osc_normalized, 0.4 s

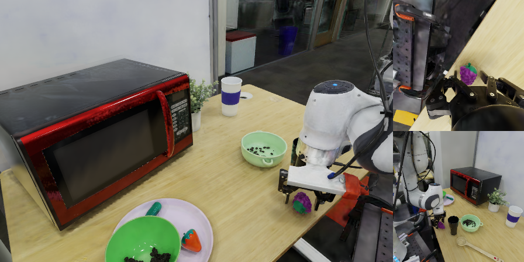R 324 32 18, -1 0 -100, 96 29 -1, 70. Camera 270 579 565, 50 -68 -54, -81 -58 -2

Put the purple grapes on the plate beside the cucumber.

[-0.004, 0.000, -0.001, 0.000, 0.000, 0.000, -0.59]
